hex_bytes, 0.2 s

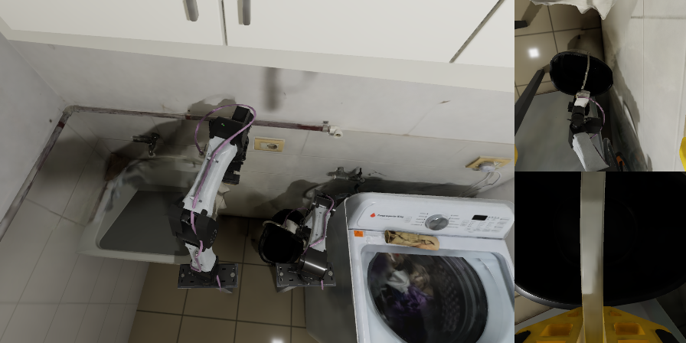R 238 1439 363, -23 96 17, 45 -5 89, 8. L -62 743 417, -4 99 17, 17 -16 97, 94. Camera 988, 2 88 47, 100 -2 0

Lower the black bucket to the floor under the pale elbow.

7F07EF830800800800FFF80080080080080080000A
